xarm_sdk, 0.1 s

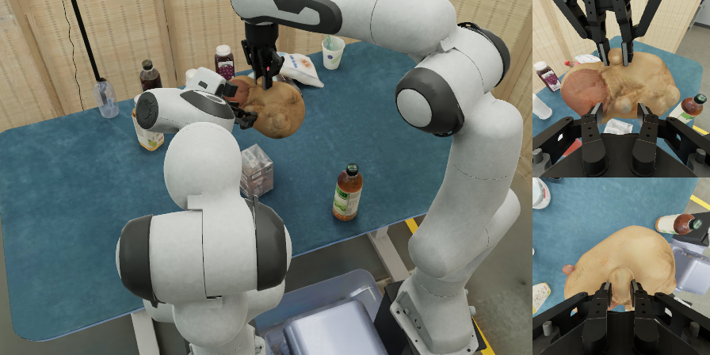R 490 30 357, -21 4 -98, -90 -41 18, 24. L 432 94 323, 45 -64 -63, -80 -59 4, 49. Camera -471 276 1277, 59 -15 -80, -26 -97 0
right.set_servo_cartesian([489.9, 29.5, 357.5, 169.6, 7.0, -66.8])
right.set_gripper_position(237)
left.set_servo_cartesian([432.2, 94.2, 323.2, 176.8, -51.1, -51.0])
left.set_gripper_position(486)

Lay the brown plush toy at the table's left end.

right.set_servo_cartesian([489.8, 29.5, 357.7, 169.6, 7.0, -66.8])
right.set_gripper_position(1)
left.set_servo_cartesian([437.7, 84.7, 318.7, 175.9, -51.0, -50.2])
left.set_gripper_position(485)
